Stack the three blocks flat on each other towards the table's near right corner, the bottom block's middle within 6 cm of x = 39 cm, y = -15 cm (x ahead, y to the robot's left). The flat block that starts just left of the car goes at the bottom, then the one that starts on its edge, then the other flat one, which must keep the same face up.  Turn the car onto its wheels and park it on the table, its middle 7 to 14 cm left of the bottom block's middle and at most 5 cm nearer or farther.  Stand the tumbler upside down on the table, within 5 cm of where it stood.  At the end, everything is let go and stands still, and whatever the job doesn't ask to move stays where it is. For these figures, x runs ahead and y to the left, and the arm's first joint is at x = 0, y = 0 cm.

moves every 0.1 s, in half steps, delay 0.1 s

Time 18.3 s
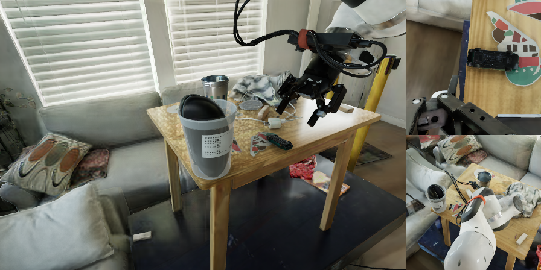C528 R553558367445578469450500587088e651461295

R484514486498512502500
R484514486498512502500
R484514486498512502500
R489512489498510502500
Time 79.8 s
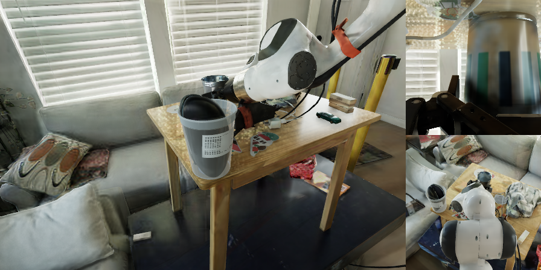C528 R509555423455538581413500451088e622465333

R495494509
R494496505502500502471
R494498501502500500471
R496500498502500500475
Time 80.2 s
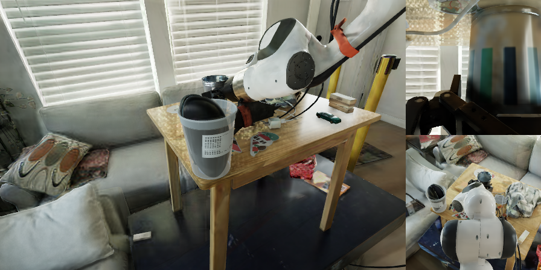C528 R509555424455536581413500451080e622465333

R498500496500500500480
R500500498500500500480
R500500498500500500480
hold
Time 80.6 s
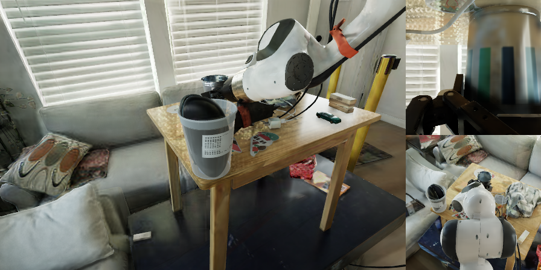C528 R508555424455536582413501451080e621465333

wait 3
R497484506505496491490
R492468515510492481490
R488450521515488472490
R487440526517486468490
R490454517531472436490
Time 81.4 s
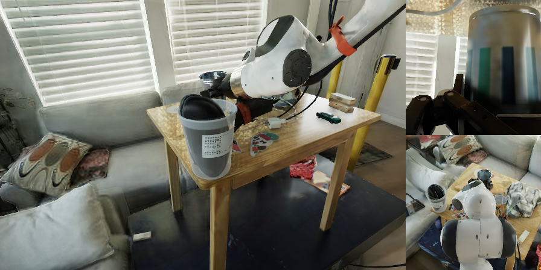C528 R507550427455535582415513448080e622465333

R495468509546460408490
R498482500558450385490
R502490496565446376490
R502492496568444370490
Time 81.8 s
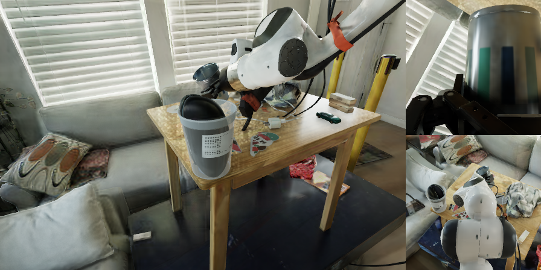C528 R506547428455535582445562444080e621465333

R502492498568442368490
R502490498570442368490
R502490498568442370490
R502490498550456404490
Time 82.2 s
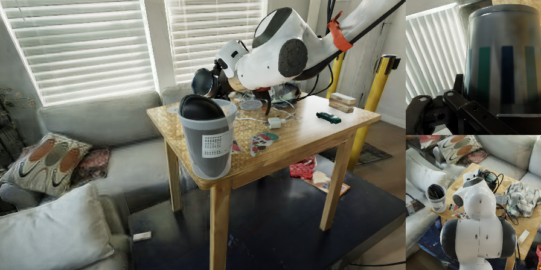C528 R506548428455535582502593462080e621465333

R500490498550456402490
R500488498555452395490
R500488498563446380490
R500488498567444374490
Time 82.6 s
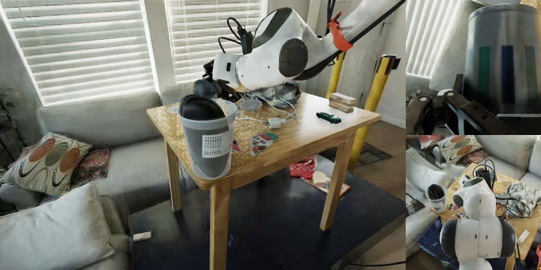C528 R506548428455535582555583495080e621465333

R500488496567444376490
R500490496548458406490
R500490496548458406490
R496496502541470433490
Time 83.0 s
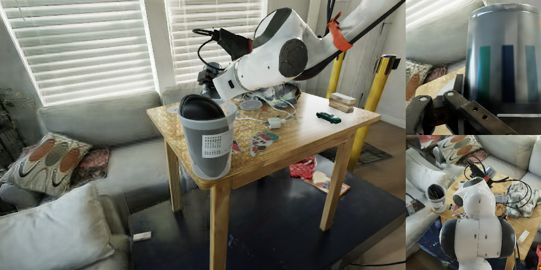C528 R506547428455535582588530535080e621465333

R495502509533478456490
R493508513526486477490
R495506513519494488490
R495508513515496492490
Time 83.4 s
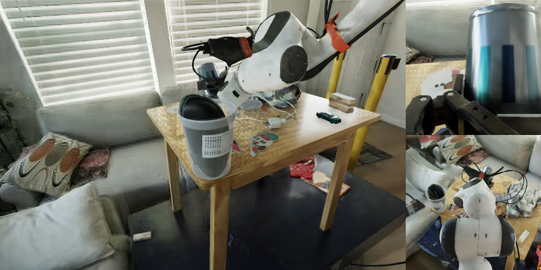C528 R505549429453531583588508547080e620466334

R495504511515498494490
R493502513518496496490
R493504513518498496490
R497502510512498499490
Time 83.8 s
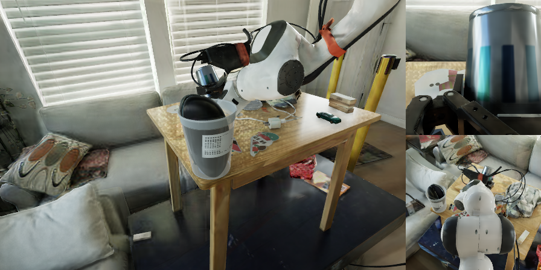C528 R504550431453525584587501549080e618467336

R499500506506500501490
R500494502
R502490502
R502488500
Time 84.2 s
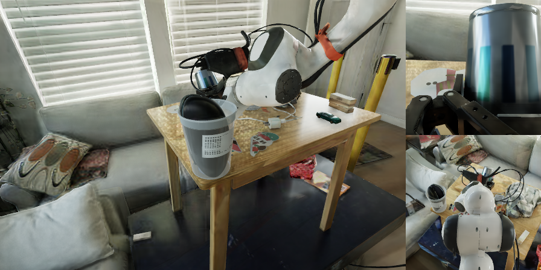C528 R504552432453524585587498549080e617468337

R502490502
R502490502
R502492500
R502492500
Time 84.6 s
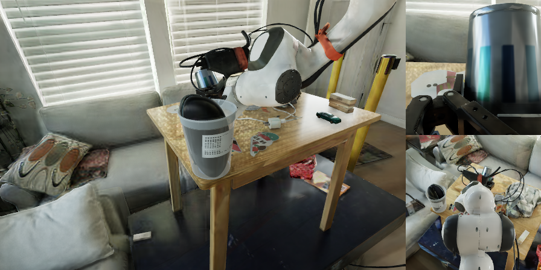C528 R504551432453523585587499549080e617468337

R502494500
R502494498
R504496498
R504496498
